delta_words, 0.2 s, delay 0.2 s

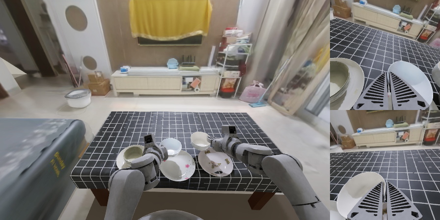R 256 565 562, -18 54 82, 98 12 13, 7. L -27 571 499, 11 60 79, 95 -29 9, 5. Base. Camera 675, 0 55 84, 100 0 0

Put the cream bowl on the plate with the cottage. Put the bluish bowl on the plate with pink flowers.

R right 58 down 10 near 83 tipnear 1 cw 15 close 7 L right 36 down 5 near 53 tipnear 1 close 5 B500500500
